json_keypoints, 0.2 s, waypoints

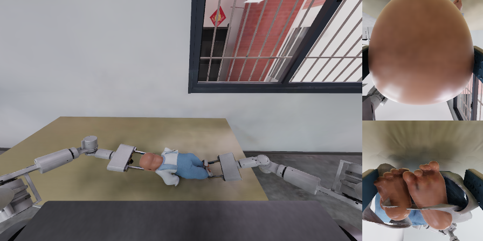R 375 -187 36, 7 83 -55, -100 4 -7, 83. L 392 238 127, -4 -96 -27, 100 -5 3, 88. Base. Camera 56 -1 739, 77 1 -64, 0 -100 -1
{"right": {"points": [366.0, -287.0, 102.0, 426.2, -189.1, 39.8, 323.1, -184.7, 32.9]}, "left": {"points": [396.9, 352.9, 159.8, 445.5, 234.7, 128.6, 337.8, 240.6, 125.0]}, "base": [0.0, 0.0, 0.000]}

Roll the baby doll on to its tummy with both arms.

{"right": {"points": [366.5, -286.1, 101.6, 406.6, -187.4, 37.9, 342.8, -184.6, 34.2]}, "left": {"points": [397.3, 352.9, 159.8, 425.5, 235.8, 128.0, 358.6, 239.5, 125.7]}}
